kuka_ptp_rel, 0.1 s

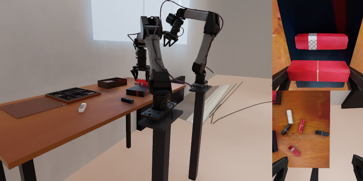R joints -13 75 90 -78 -6 -11, 277 -356 307, 45 0 -89, -1 -100 0, 90. L joints -48 128 108 -70 0 37, 294 -9 84, 0 1 -100, -100 -10 0, 75. Camera -290 914 287, 54 -80 -24, -83 -56 0

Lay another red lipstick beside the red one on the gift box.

R: GRIP(89.6)
L: PTP_REL {A1 0.01, A2 -0.05, A3 -0.08, A4 0.03, A5 0.00, A6 0.02}
L: GRIP(68.3)
